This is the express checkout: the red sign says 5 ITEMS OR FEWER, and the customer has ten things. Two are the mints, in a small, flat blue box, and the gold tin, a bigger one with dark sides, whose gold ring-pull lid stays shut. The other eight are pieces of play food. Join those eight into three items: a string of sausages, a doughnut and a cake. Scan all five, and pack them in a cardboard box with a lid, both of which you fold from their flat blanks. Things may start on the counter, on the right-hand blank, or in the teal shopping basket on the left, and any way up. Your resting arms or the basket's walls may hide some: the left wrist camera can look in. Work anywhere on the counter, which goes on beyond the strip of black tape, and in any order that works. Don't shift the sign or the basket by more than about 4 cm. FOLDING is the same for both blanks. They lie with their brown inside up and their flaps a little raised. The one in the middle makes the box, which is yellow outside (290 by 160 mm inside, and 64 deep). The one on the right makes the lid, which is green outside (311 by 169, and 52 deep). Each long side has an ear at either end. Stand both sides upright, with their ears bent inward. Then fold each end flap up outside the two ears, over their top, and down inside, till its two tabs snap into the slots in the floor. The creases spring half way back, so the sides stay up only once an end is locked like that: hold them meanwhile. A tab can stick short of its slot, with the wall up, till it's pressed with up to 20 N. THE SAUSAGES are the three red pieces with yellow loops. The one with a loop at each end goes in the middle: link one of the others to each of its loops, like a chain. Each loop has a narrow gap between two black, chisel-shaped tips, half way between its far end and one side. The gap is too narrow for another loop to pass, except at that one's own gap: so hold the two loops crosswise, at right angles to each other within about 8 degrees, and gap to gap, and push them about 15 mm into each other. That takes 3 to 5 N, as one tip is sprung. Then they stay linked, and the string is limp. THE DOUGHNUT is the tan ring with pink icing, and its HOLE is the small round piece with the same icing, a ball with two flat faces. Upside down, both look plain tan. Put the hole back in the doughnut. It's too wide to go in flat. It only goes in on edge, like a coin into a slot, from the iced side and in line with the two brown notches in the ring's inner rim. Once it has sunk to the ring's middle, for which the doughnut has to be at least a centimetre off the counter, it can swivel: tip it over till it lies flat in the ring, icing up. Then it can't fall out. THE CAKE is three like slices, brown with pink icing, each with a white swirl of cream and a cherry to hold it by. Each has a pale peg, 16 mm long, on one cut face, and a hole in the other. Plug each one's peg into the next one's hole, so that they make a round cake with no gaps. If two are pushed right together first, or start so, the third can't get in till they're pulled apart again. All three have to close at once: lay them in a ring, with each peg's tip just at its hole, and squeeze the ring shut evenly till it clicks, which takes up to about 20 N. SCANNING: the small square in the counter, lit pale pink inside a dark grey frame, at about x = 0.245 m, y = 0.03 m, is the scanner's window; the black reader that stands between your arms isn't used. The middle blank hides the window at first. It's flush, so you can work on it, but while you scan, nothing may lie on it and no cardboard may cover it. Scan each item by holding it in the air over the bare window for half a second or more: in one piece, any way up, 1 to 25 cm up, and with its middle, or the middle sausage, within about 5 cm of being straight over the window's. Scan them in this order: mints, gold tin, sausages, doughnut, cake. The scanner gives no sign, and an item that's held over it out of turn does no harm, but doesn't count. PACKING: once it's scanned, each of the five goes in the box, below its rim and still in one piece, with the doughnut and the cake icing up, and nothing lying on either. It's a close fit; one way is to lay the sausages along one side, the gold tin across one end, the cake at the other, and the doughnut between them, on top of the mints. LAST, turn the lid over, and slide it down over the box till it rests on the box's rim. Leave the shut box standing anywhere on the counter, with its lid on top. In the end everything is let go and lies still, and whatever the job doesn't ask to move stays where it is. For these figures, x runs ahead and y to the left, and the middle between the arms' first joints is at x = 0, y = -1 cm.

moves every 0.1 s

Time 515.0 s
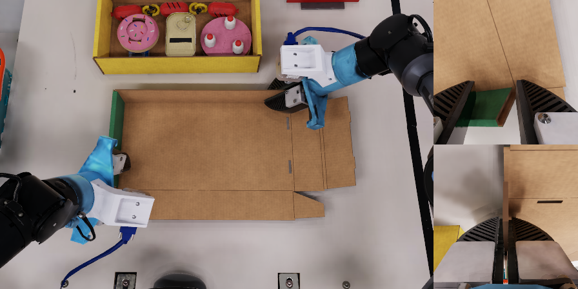C574 R523668319439579497501497400002 L455664278514595529469532410042

L500505499500504502500
L500505499499504502500
L500505499499504501500
L500505499499504501500
L500505499500504502500
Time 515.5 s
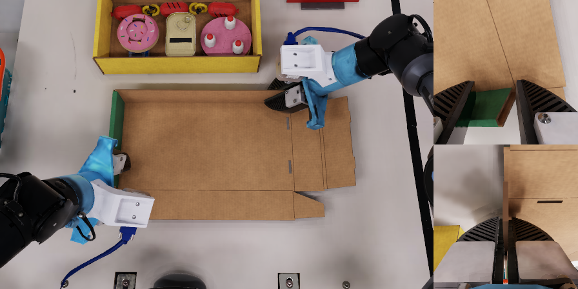C574 R523668319439579497501497400002 L455664278514595529469532410042

L501505501500504501500
L501505503499503501500
L502505504499504501500
L502504505500504501500
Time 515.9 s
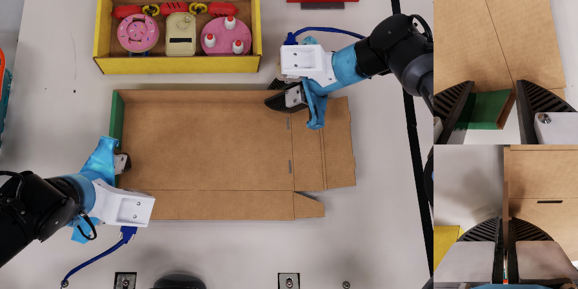C574 R523668319439579497501497400002 L455665278513595528468531410042

L502503506500504501495
L502503507501504501494
L502503509501504501492
L502502510501503500495
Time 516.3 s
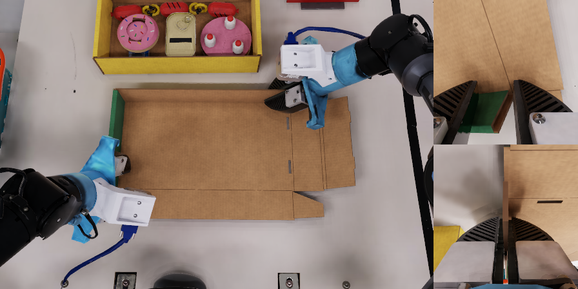C574 R523668319439579497500496400002 L455665278513596527468529410036

L502501510502503500493
L502501509502503500494
L501501507502503500494
L501502506501504500500
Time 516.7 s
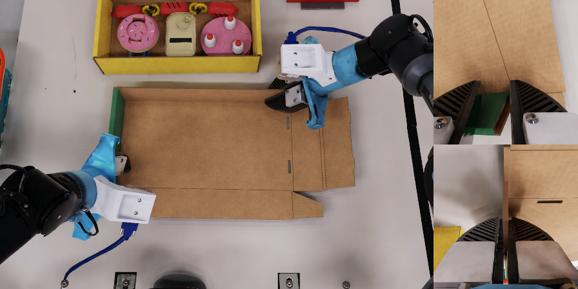C574 R523668319439579497500496400002 L455665279513595527468530410029

L501502506501504500500
L501502506502503500500
L501501506502503500500
L501502506502503500500
L501502506
L501502506502503500500
L501501506502503500500
L501502506502503500500
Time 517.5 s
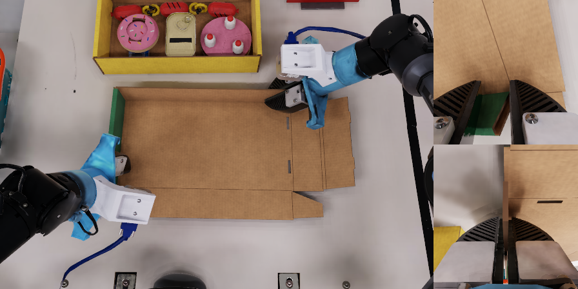C574 R523668319439579497500496400002 L455665279513595527467530410029

L501502506
L501501506
L501501506
L501501506
L501501506
L499501503502502501500
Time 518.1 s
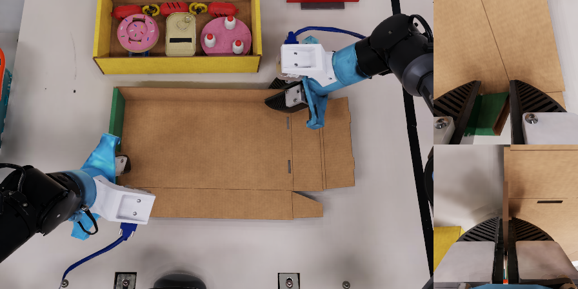C574 R523668319439579497500496400003 L455665279513595527467530411028

L497500500502501502500
L498500499
L496500499502501503500
L495500498502501504500
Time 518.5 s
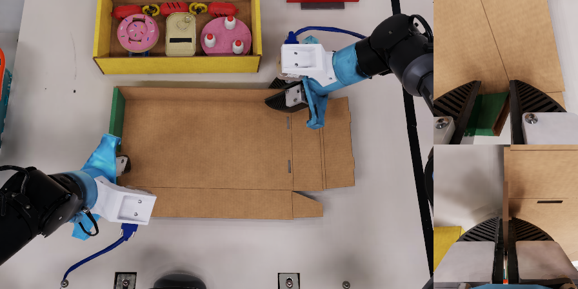C574 R523668320439579497500496400003 L455666280512595528467531411028

L494500499502501505500
L494500499502501505500
L495500500501502504500
L496501501500502503500
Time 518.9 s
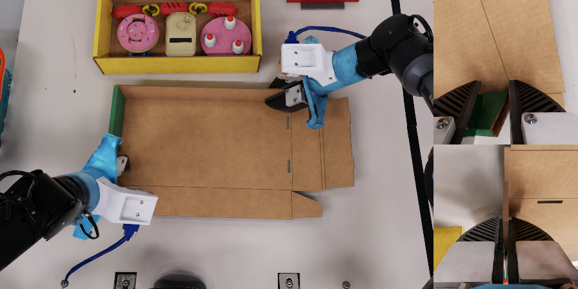C574 R523668320439579497499496400003 L454666280510595530466532411028

L496501502500502503500
L496501504500502503500
L496501504
L496500505
L496500504
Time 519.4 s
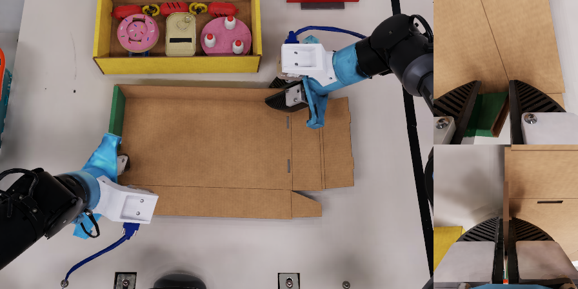C574 R523668320439579498499496400003 L454666281510595530466531411028

L497500503
R499500498 L497500503
R499500498 L497500503
L497499503
L497499503
L497499503
L497500503
L497500503
L497499502
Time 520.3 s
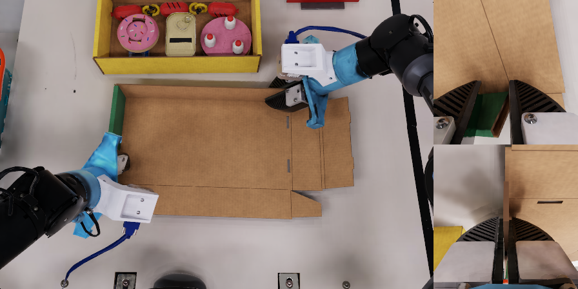C574 R523668320439579498499497400003 L454666281509595530466531411028

L497499502
L497499502
L497499502
L499500502
R499501499 L501500502
L501500501501502501500
R499501499
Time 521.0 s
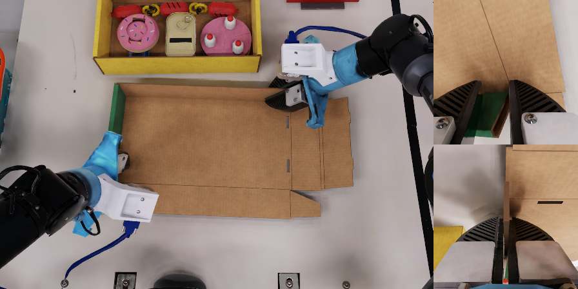C574 R523668320439579498499497400003 L454666281508595530465531412028

R499503499 L501500500501503499495
R499503499 L501500499501503499495
R499504499 L501500499501504498495
R499505498 L502500500501503497500
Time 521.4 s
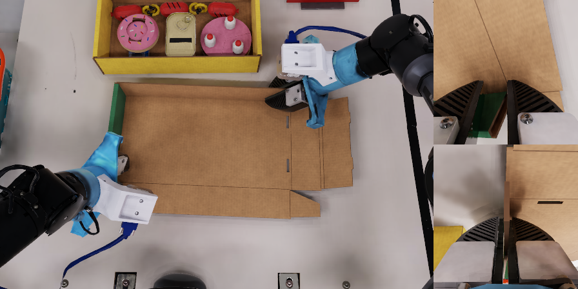C574 R523668320439579498499497400003 L454666281509595529462530413023

R500505498 L502499500501502496495
R500506499 L502499500501502496500
R499506500 L501498500501501495504
R499507499 L501498500501500494500
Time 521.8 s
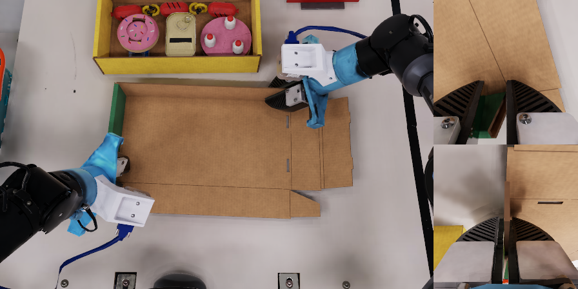C574 R523668320439579498500498400003 L454666281512595528458531414022

R499508499 L501498500501500493490
R500508500 L501498500501499492490
R500508499 L500497501501497493490
R500508499 L500497501501496495490
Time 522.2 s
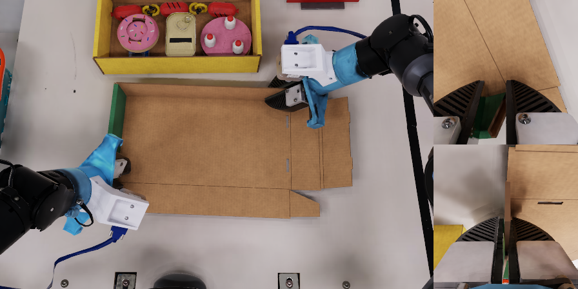C574 R523668320439579498501499400004 L454667281517595527454532417021

R500508499 L500497501501494496490
R500508499 L500497501501493496490
R500508499 L500497501501493496490
R500508500 L500497501501493496490
R500508499 L500497501501493496490
R500508499 L500497501501493496490
R500508499 L500497501501493496490
R500508499 L500497501501493496490
R500508499 L500497501501493495490
R500508499 L500497501501493496490
R500508499 L500497501501494496490
R500509499 L500497501500493495490
R500509499 L500497501500492494490
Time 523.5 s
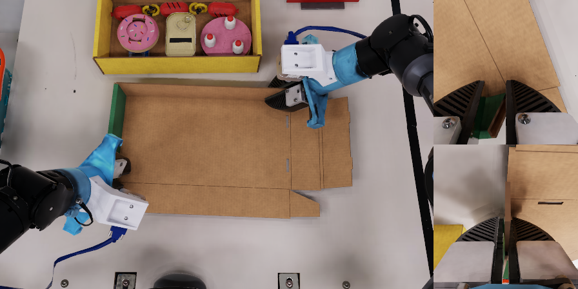C574 R523668320439579498501499400004 L454667280518595527455532417021

R500509499 L499497501500492493490
R500509499 L499497501500492493490
R500509499 L499497502500492493490
R501509499 L498497501500493494492
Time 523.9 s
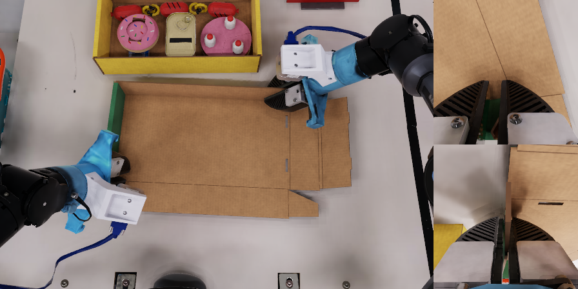C574 R523668320439579499501499400004 L455666282522594528461534415012

R501510499 L498499497499495495495
R501510499 L498499496499495495500
R501510499 L497500496499495496500
R501510499 L497501494498496496500
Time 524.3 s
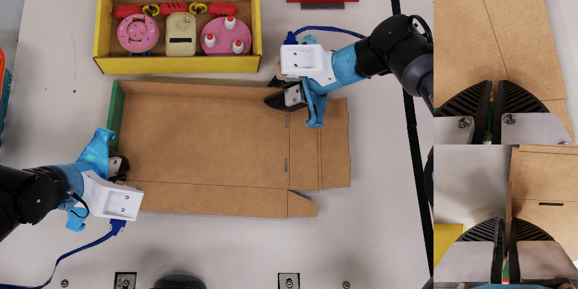C574 R523668320438579498501499400004 L455665283525592529465536414006

R502510499 L497502494498496497500
R502510499 L496502494498497498500
R502510499 L496502493498497499500
R502510499 L496502493498497499500
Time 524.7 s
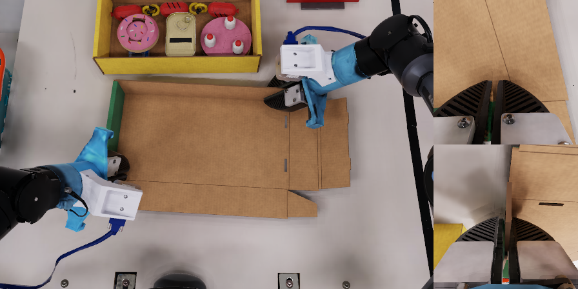C574 R523668320438579498501499400004 L455665283526592529466537414005

R502510499 L496502493498497499500
R502510499 L497502493498497499500
R502510499 L496502493498497499500
R502510499 L496502493498497499500
R502510499 L497502493498497499500
R502510499 L497502493498497499500
R502510499 L496502493498497499500
R502510499 L497502493498497499500
R502510499 L497502493498497499500
R502509499 L496500493499499501510
R502507499 L497498492500501504510
R502506499 L496498492501500506518
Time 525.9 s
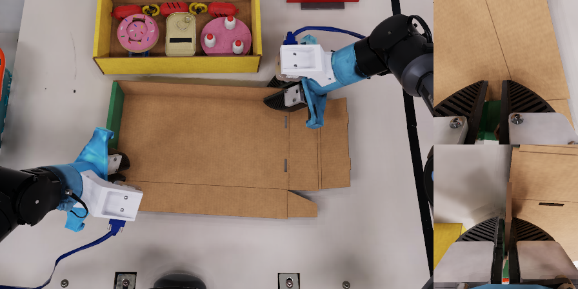C574 R523668320438579498502499400004 L455665283524592530464537415016

R502505500 L495499491501499506513
R502503500498503500497 L495499492500498506518
R503502501499503500497 L494501493500498506513
R504502502499503499497 L492502493499499505507
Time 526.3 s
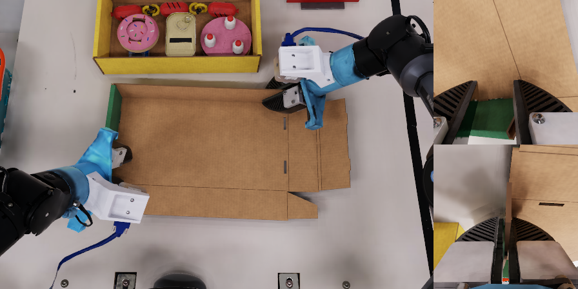C574 R522668319438578497503498400004 L455663284519592534462539416036

R505502503499503499497 L491504492498499505500
R505501503499503499497 L491505492498499504500
R504502502499503499497 L491506492497499503500
R505502502 L492506491497499502500
